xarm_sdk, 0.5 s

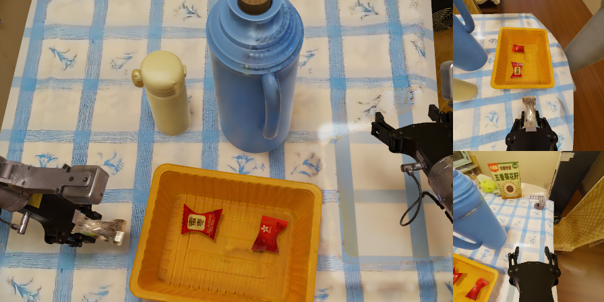R 468 -236 184, 81 11 -57, 14 -99 0, 71. L 335 237 85, -12 -43 -90, -99 13 7, 31. Camera 149 -10 849, 38 4 -93, 1 -100 -4
right.set_servo_cartesian([468.3, -235.8, 184.4, 179.6, -55.4, 8.5])
right.set_gripper_position(850)
left.set_servo_cartesian([334.7, 237.4, 84.6, 175.8, -26.1, -95.6])
left.set_gripper_position(379)

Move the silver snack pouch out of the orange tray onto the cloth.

left.set_servo_cartesian([332.6, 237.0, 40.2, 175.2, -26.2, -94.8])
left.set_gripper_position(333)
